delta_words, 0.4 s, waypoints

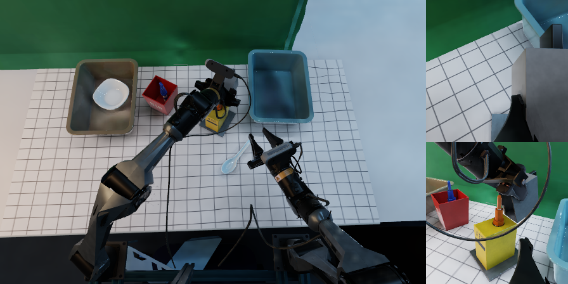R 142 688 260, -44 13 89, 90 0 44, 39. L 45 704 427, 34 69 64, 88 0 -47, 48. Camera 878, 1 94 33, 100 -1 0

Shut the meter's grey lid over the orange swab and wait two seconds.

R right 0 tipaway 0 open 1 L left 15 down 10 near 25 tipaway 9 tipright 5 close 1
